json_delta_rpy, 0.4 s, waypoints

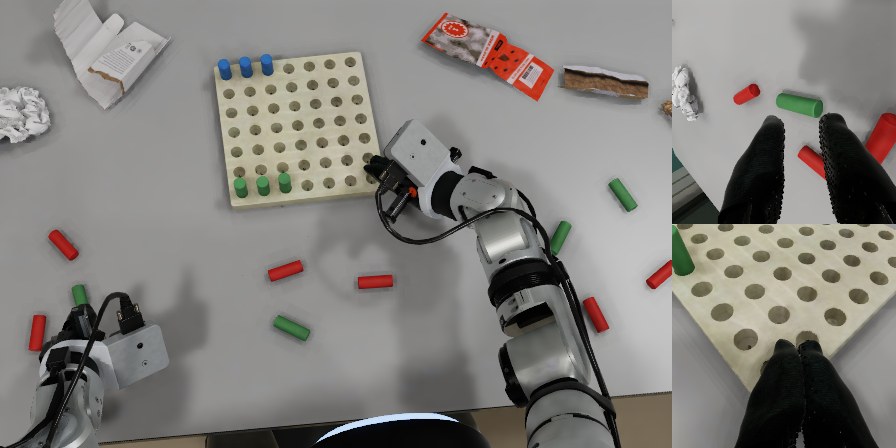R 407 -61 23, 59 64 -49, 74 -67 1, 0. L 252 268 51, 67 4 -74, -74 -7 -67, 18. Camera 7 31 963, 34 -4 -94, -11 -99 0

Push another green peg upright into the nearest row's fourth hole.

{"right": {"position": {"x": -5.5, "y": -3.3, "z": -9.5}, "rotation": {"roll": -0.5, "pitch": 1.8, "yaw": -0.5}}, "left": {"position": {"x": -6.7, "y": 7.8, "z": -3.0}, "rotation": {"roll": -8.7, "pitch": -0.6, "yaw": 16.2}, "grip": 0.22}}
